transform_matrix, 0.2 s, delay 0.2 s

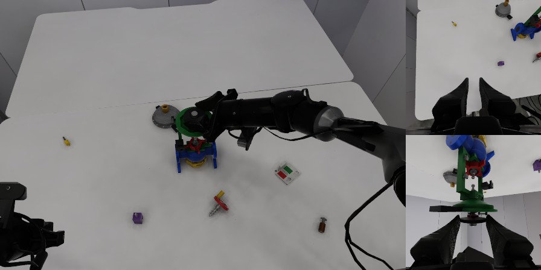R 444 13 191, 45 75 -49, -86 51 -1, 51. L 219 318 174, 50 -5 -87, -10 -100 0, 20. Camera 14 44 688, 60 -6 -80, -10 -99 0
right matrix: -0.239 -0.862 0.447 0.444 -0.422 0.507 0.752 0.013 -0.874 -0.009 -0.485 0.191; gripper: 0.051
left matrix: 0.862 -0.098 0.498 0.219 -0.086 -0.995 -0.047 0.318 0.500 -0.002 -0.866 0.174; gripper: 0.020

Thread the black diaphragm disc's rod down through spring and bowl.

right matrix: -0.237 -0.862 0.448 0.444 -0.420 0.507 0.753 0.013 -0.876 -0.010 -0.483 0.189; gripper: 0.011
left matrix: 0.862 -0.096 0.498 0.219 -0.084 -0.995 -0.046 0.318 0.500 -0.002 -0.866 0.174
